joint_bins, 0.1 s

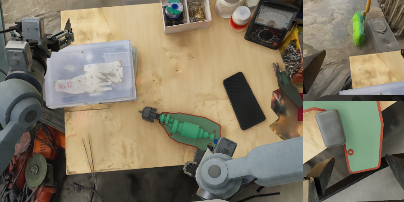R joints -14 39 -83 130 134 35 67, 129 -143 21, -1 0 -100, -52 -85 1, 76. L joints 51 -37 -1 -121 -73 34 -41, 551 216 248, 83 -12 -55, -14 -99 0, 101. Camera 139 2 1168, 19 -2 -98, -10 -99 0

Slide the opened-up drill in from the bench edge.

128 128 128 128 128 128 128 181 128 128 128 128 128 128 128 255
